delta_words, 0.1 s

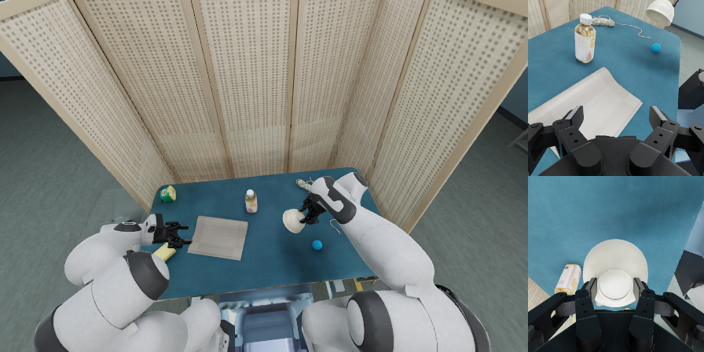R 155 860 475, -53 85 4, -1 3 -100, 47. L -376 908 410, 77 58 26, 46 -23 -86, 85. Camera 1123, -2 77 64, 100 3 0

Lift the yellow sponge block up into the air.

R right 26 down 22 near 19 tipnear 1 ccw 1 tipright 7 close 40 L left 55 down 7 near 11 tipnear 5 ccw 4 tipleft 10 open 1
